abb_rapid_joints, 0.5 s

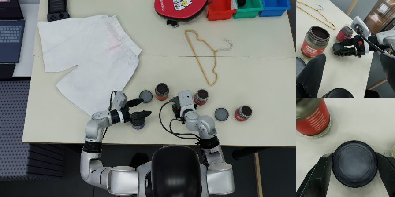R joints -19 -8 10 -20 50 80 -40, 312 -69 28, 64 17 -75, 23 -97 -2, 55. L joints -11 42 1 -13 -55 51 -50, 271 81 137, 35 -92 -17, -74 -39 55, 73. Camera -17 58 1109, 31 1 -95, -1 -100 -1
T_ROB_R: MoveAbsJ [-18.7,-7.8,10.3,-20.2,50.0,79.8,-39.6], vmax, fine, tool0;
T_ROB_R: g_MoveTo 55.0;
T_ROB_L: MoveAbsJ [-10.9,41.6,1.0,-13.4,-55.3,51.4,-50.2], vmax, fine, tool0;
T_ROB_L: g_MoveTo 72.6;

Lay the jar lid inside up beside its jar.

T_ROB_R: MoveAbsJ [-18.5,-8.2,13.1,-16.6,49.1,76.7,-39.8], vmax, fine, tool0;
T_ROB_R: g_MoveTo 19.3;
T_ROB_L: MoveAbsJ [7.1,45.1,4.4,-19.8,-37.8,24.6,-58.6], vmax, fine, tool0;
T_ROB_L: g_MoveTo 73.1;
